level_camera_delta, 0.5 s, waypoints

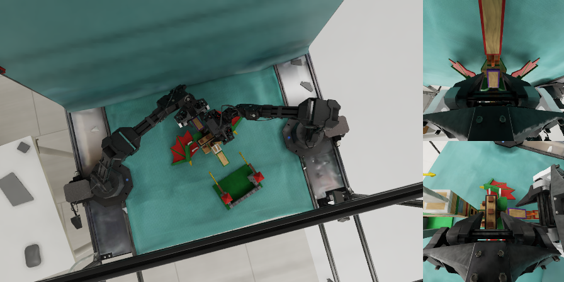R 0 1352 188, -56 73 -39, -56 1 83, 46. L -57 1383 256, 20 92 -33, 83 2 56, 46. Camera 1495, 1 99 12, 100 -1 0

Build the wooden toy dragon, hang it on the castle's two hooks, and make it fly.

R500500498500500500501 L490470504501501499501
